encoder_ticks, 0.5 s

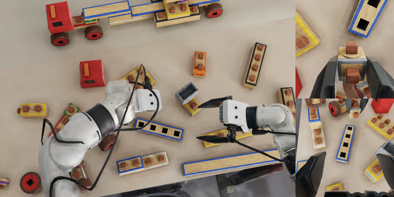R joints -28 -72 24 4 48 -2 66, 270 -133 107, 13 85 -50, 99 -12 6, 69. L joints -107 28 -103 20 -49 50 -54, 319 48 54, 1 -4 -100, -100 -1 -1, 31. Camera 70 17 929, 31 -3 -95, -10 -100 0
1729,1227,2325,2093,2593,2027,2800,69,832,2367,872,2276,1487,2615,1437,31

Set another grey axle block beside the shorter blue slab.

1729,1227,2325,2093,2593,2027,2800,70,871,2320,875,2322,1478,2651,1468,0
